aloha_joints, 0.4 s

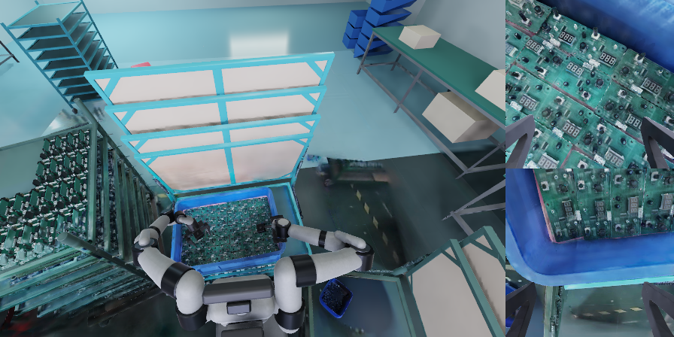R joints -54 73 -74 -141 -8 58 -57, 313 -185 152, 3 -2 -100, 100 0 3, 89. L joints -60 46 -82 -60 7 -60 -72, 330 226 89, -47 -35 -81, -57 82 -2, 89. Camera -76 -41 1218, 61 -3 -79, -8 -100 -2
[-1.045, 0.805, -1.430, -1.051, 0.121, -1.053, -1.253, 0.99, -0.940, 1.282, -1.290, -2.467, -0.131, 1.020, -0.994, 0.99]

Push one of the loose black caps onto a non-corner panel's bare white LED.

[-1.058, 0.800, -1.447, -1.038, 0.109, -1.047, -1.247, 0.99, -0.940, 1.282, -1.290, -2.467, -0.131, 1.020, -0.994, 0.99]
